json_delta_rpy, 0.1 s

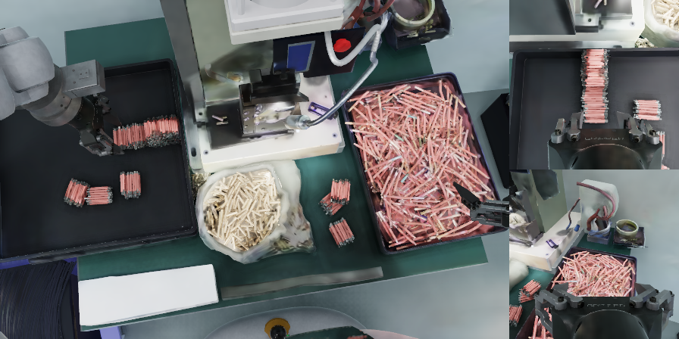R 303 -332 169, 78 24 -57, 29 -96 0, 102. L 488 247 71, 0 -26 -97, -100 1 0, 54. Camera 100 65 1012, 29 -5 -95, -16 -99 0

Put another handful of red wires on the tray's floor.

{"left": {"position": {"x": -11.0, "y": 0.3, "z": 2.5}, "rotation": {"roll": 0.0, "pitch": -0.3, "yaw": -0.7}, "grip": 0.63}}
